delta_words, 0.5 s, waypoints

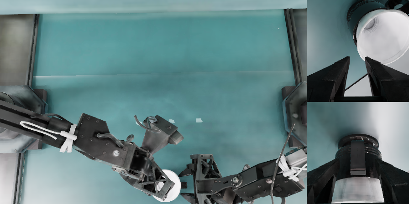R 67 749 -31, -50 87 -1, 3 1 -100, 41. L -28 691 -12, 19 96 -18, 80 -26 -54, 17. Camera 811, -2 97 26, 100 2 0

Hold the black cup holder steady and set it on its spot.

R right 42 up 35 tipaway 0 open 2 L left 26 up 39 away 26 tipaway 0 open 1
